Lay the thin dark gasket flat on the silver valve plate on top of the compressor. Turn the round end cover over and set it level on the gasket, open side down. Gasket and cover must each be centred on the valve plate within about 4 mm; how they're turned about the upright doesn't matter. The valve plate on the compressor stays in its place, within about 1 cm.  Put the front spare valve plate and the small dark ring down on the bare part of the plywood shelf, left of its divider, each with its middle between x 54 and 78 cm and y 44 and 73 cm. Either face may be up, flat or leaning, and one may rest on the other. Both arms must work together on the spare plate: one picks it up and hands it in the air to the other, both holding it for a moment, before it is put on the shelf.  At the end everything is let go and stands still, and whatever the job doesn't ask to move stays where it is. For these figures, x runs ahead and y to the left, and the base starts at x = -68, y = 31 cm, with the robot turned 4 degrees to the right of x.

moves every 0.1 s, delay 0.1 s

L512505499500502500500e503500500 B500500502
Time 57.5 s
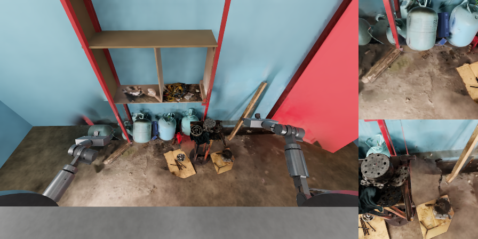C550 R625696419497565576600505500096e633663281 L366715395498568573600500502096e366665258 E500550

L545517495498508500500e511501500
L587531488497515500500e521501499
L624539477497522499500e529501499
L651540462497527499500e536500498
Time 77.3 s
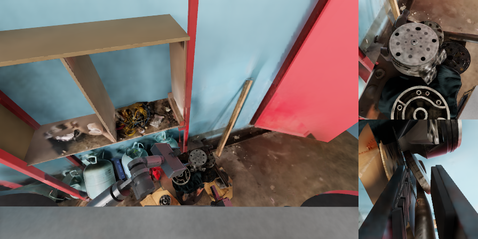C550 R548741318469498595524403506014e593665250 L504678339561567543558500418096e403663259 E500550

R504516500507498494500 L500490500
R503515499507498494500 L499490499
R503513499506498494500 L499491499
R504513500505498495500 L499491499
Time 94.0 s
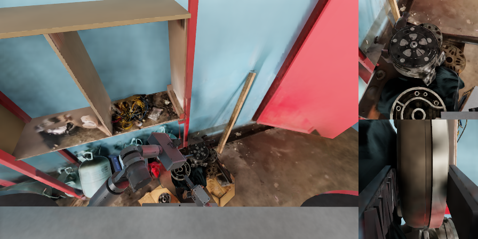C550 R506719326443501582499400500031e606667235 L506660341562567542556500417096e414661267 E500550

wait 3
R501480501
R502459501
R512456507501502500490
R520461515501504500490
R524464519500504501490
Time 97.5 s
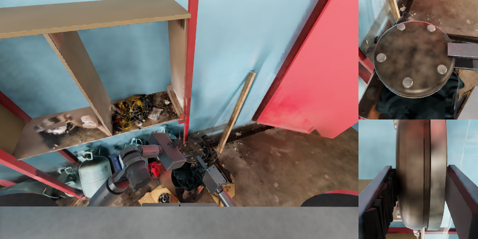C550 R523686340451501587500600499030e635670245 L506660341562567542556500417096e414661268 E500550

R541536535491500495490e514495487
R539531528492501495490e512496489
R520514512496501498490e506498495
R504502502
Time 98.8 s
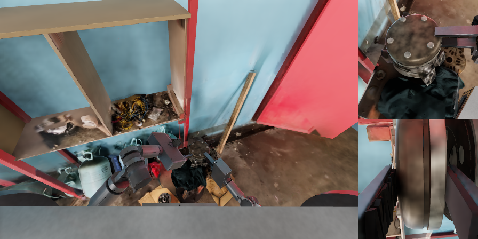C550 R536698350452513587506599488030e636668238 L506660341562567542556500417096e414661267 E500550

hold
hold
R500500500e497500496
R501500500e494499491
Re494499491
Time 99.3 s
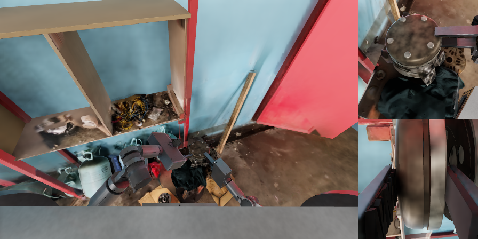C550 R536698350451513586506599488030e636668237 L506660341562567542556500417096e414661267 E500550

Re497499495
hold
hold
hold
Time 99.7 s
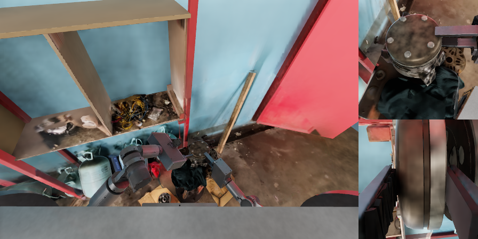C550 R536698350452513587506599488030e635668235 L506660341562567542556500417096e414661267 E500550

hold
hold
hold
hold
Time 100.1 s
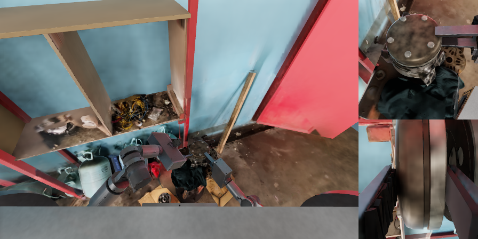C550 R536698350452513587506599488030e635668235 L506660341562567542556500417096e414661267 E500550

R500500500500500500514 L500500500500500500460
L500500500500500500460
L500500500500500500460
R500501500500500500488 L500500500500500500460
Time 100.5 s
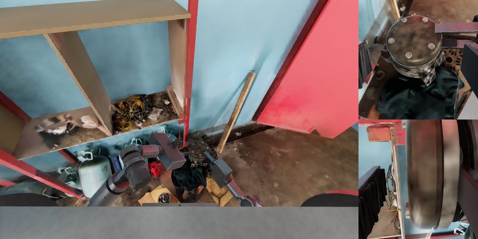C550 R536698350452513587506599488045e634668235 L506660341562567542556500417052e414661267 E500550

R500501500500500500489 L500500500500500500460
L500500500500500500472
L500500500500500500493
hold
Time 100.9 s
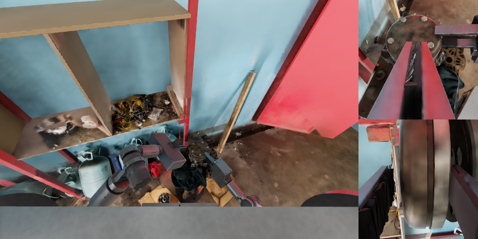C550 R536698350452513587506599488035e634668235 L506660341562567542556500417000e414661268 E500550

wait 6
L502503502e501500502
L509509508499499501500e503498505
L517518516e506497510
L524525523500498501500e507496512
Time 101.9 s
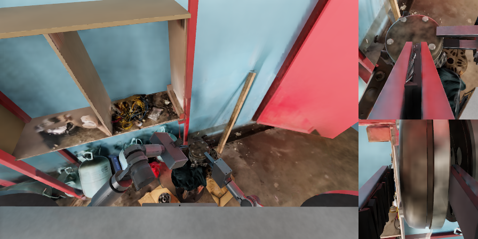C550 R536699350452513587506599488035e634668235 L509662343561567542557500418000e415661269 E500550

L526533527500497502500e508495514
L526538528499497502500e509494516
L524540528499497501500e510493517
L521540527499497501500e509493516
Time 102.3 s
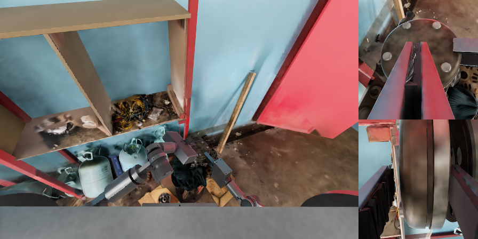C550 R536699350452513587506599488035e634668235 L520677354558569544560501420000e418658275 E500550

L516539524498498502500e509492516
L512533520499498501500e508493514
L508525514499498501500e505495510
L504516508e504497506
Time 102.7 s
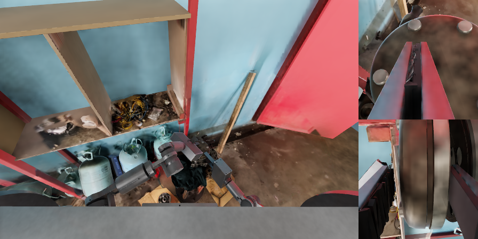C550 R536699350452513587506599488035e634668235 L527692364555570545563500422000e422655281 E500550

L502505503e501499502
hold
hold
hold
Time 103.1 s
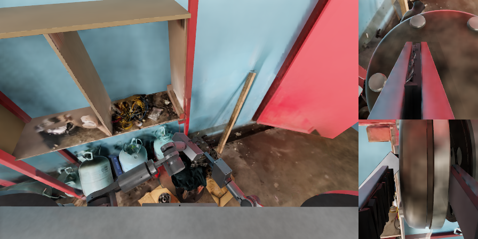C550 R536699350452513587506599488035e634668235 L528695365555571544563500422000e423655282 E500550

hold
L500502500e500501499
L500505500e501501497
L500505500e501501496
L500503500e500501497
hold
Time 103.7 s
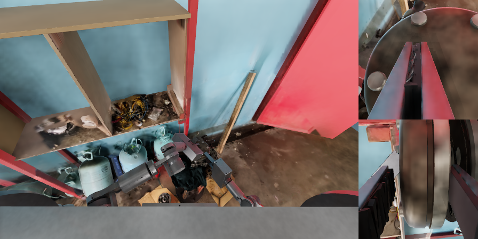C550 R536699350452513587506599488035e634668235 L528696365555571545563500422000e423655282 E500550

hold
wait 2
R506498490e504497489
R516496473e513490472
R518496470e515488470
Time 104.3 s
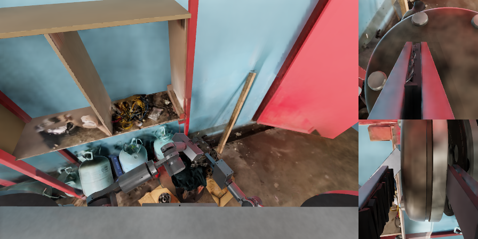C550 R538698347451513587506599489035e636667232 L528695365555571545563500422000e423655282 E500550

R509499485e507494485 L499504499
R502501497 L499504499
L499502500
hold
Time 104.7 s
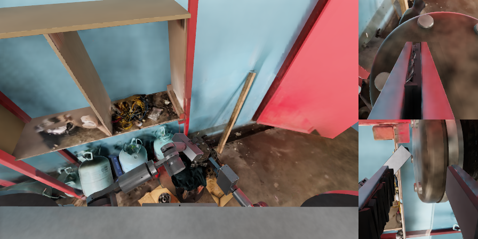C550 R542697341452513587506599488034e639664226 L528696365555571545563500422000e423655281 E500550

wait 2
L497482496500500500540
L493463493500501499540
L486461484501502498526e481509504
L479467476502502499506e472514503
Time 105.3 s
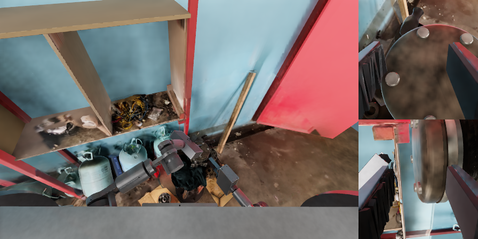C550 R541695341450513585506599489034e641662228 L524684362555570545564500423042e423653278 E500550

L476471473502503499500
L477470472501503498500
L477470472
L477469473501502499500e479507504
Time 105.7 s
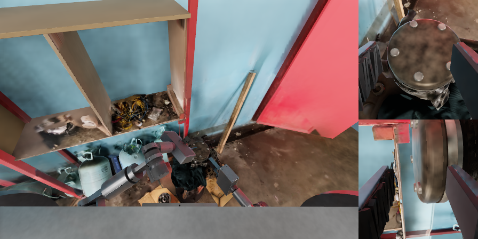C550 R541695341450513585506599489034e641662228 L514670350557569545561500421046e414658276 E500550

L477468473501503498500e477507509
L476469474502503498500
L487483485
L497497496
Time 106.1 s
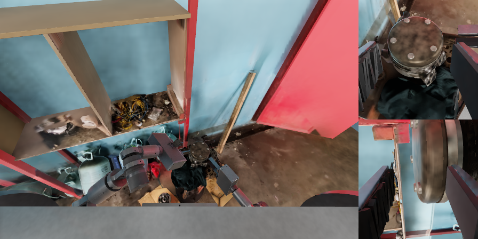C550 R541695341450513585506599489034e641662228 L505658340561566544558500419046e407660275 E500550

hold
hold
hold
L500500500500500501460
L500500500500500501460
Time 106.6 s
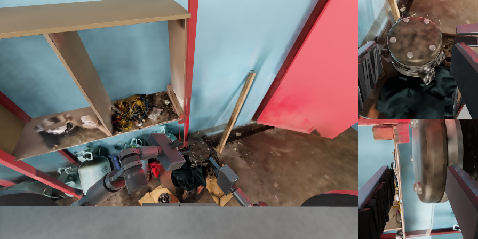C550 R541695341450513585506599489034e641662228 L505657339561567544558500419034e407661275 E500550

L501499500500500500478
L500500500500500500494
hold
hold
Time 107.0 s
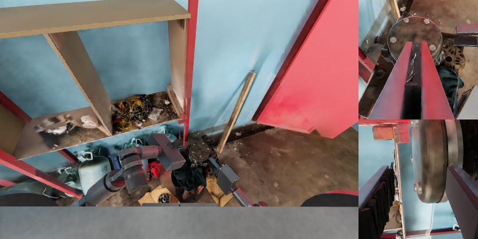C550 R541695341450513585506599489034e641662228 L505657339560567544558500419000e408660275 E500550

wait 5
L503503502e501500501
L511510508500499500500e504498502
L520518514499498500500e508496504
L526526519499497501500e512495506
L530534523499497502500e514493508
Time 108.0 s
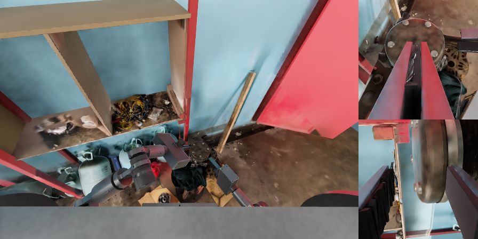C550 R541695341450513585506599489034e641662228 L511663344559567545560500420000e410659276 E500550

L531539524499497502500e516492508
L528541523499497501500e516492507
L525542520498498501500e515492507
L521540517498498502500e514491508
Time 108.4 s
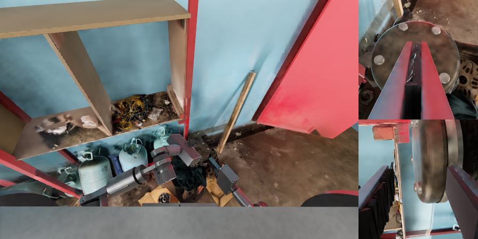C550 R541695341450513585506599489034e641662228 L524680354556569546563500422000e416656279 E500550

L516534514e512492506
L511526510499499501500e509495504
L506516505e505497502
L502506502e502499501
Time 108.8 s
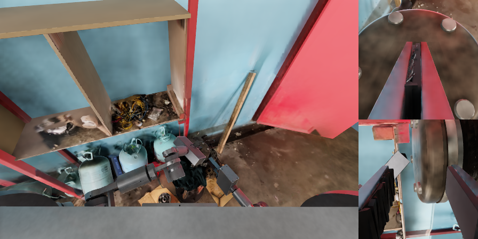C550 R541695341450513585506599489034e641662228 L530693359554571546564500423000e421653282 E500550

hold
hold
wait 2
L500501500e501500497
L500504500e503500492
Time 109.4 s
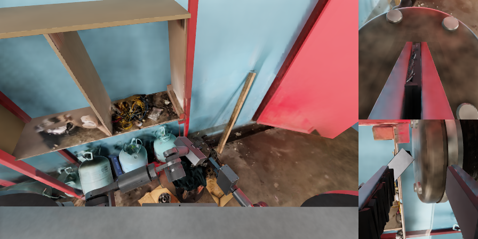C550 R541695341450513585506599489034e641662228 L530694359554571546565500424000e421653282 E500550

L500505499e504501492
L500503499e502500495
hold
hold
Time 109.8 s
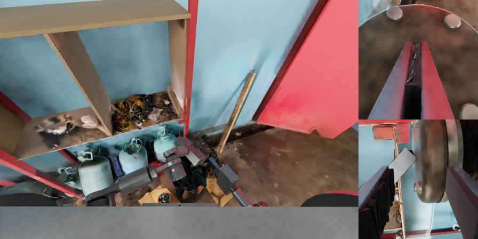C550 R541695341450513585506599489034e641662228 L530695359554571546565500424000e422653280 E500550

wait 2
L500501500e501500498
L499501502e503500496
L499501502e503499496
Le502500497
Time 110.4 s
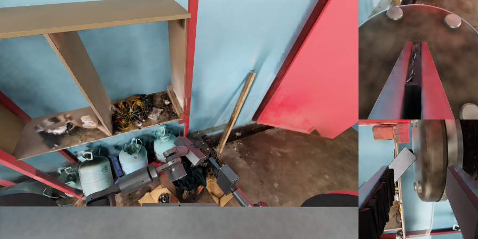C550 R541695341450513585506599489034e641662228 L530695360554571546565500424000e423653279 E500550

hold
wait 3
L500500500e501500499
L500497500e501500499
L500496500e501500500
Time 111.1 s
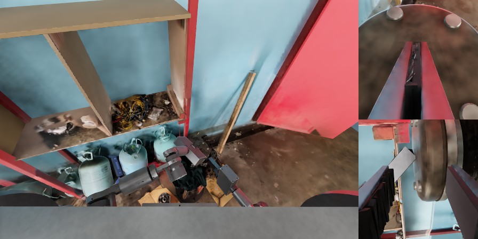C550 R541695341450513585506599489034e641662228 L530695360554571546565500424000e424653278 E500550

L500497500e500500500
hold
hold
hold
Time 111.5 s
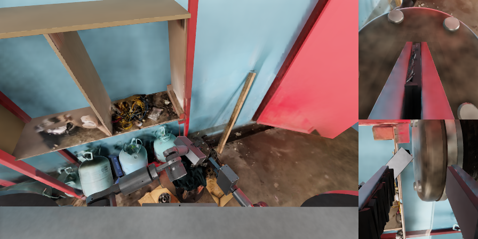C550 R541695341450513585506599489034e641662228 L530694360554571546565500424000e423653279 E500550

hold
L496481497500500500540
L492463494500500500540
L484462487501501499526e482508507
L477467480502503498506e471513507
L473470479502503498500
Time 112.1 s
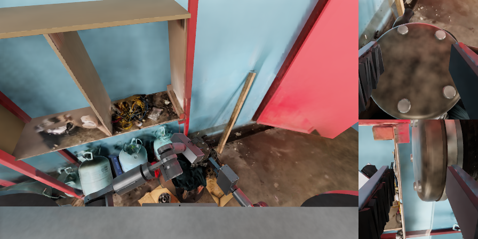C550 R541695341450513585506599489034e641662228 L525680355555570545564500423045e420654279 E500550

L473470478501502499500
L473470478501503499500e478508502
L473469478501503498500e477508507
L472469479501502498500
